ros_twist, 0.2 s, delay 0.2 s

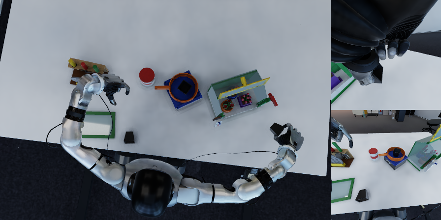R 286 -450 81, 18 31 -93, -84 54 2, 41, tips -14 -70 135, -14 -125 133, 0 -81 80, 14 -82 76, 29 -85 72. L 279 176 193, -54 -26 -80, 78 -50 -37, 53, tips -11 60 137, -13 126 133, -1 80 80, 14 84 74, 31 84 74. Camera 85 -33 1461, 14 3 -99, 20 -98 0

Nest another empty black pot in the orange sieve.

right_twist: {linear: {x: 0.000, y: 0.186, z: 0.185}, angular: {x: -0.42, y: -0.10, z: 1.21}}
right_gripper: {position: 0.000}
right_thumb: {thumb_x: 0.000, thumb_y: 0.000, thumb_z: 0.000}
right_index: {index_x: 0.000, index_y: 0.000, index_z: 0.000}
right_middle: {middle_x: 0.000, middle_y: 0.000, middle_z: 0.000}
right_ring: {ring_x: 0.000, ring_y: 0.000, ring_z: 0.000}
right_little: {little_x: 0.000, little_y: 0.000, little_z: 0.000}
left_twist: {linear: {x: 0.001, y: 0.001, z: -0.002}, angular: {x: 0.00, y: 0.00, z: 0.00}}
left_gripper: {position: 0.058}
left_thumb: {thumb_x: 0.000, thumb_y: 0.000, thumb_z: 0.000}
left_index: {index_x: 0.000, index_y: 0.000, index_z: 0.000}
left_middle: {middle_x: 0.000, middle_y: 0.000, middle_z: 0.000}
left_ring: {ring_x: 0.000, ring_y: 0.000, ring_z: 0.000}
left_little: {little_x: 0.000, little_y: 0.000, little_z: 0.000}
